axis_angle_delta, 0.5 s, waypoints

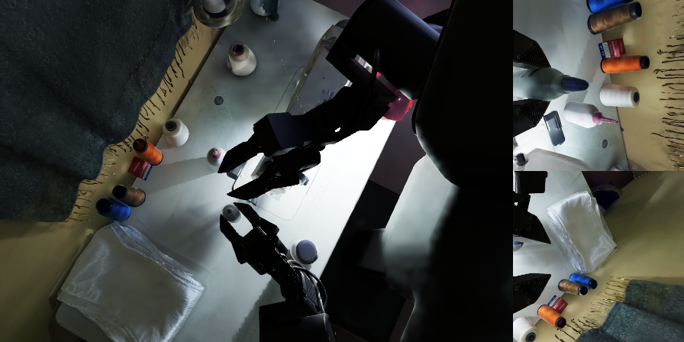R 264 77 349, 49 57 -65, 76 -64 1, 36. L 258 119 109, 76 -29 -59, -35 -94 1, 35. Camera 179 149 1000, 8 -16 -98, -88 -47 0

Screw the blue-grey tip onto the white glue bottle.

right position: 0.0 0.0 0.0; gripper: 3.6
left position: -0.6 0.3 -5.6; rotation: -0.18 0.68 0.71 0.6; gripper: 0.0
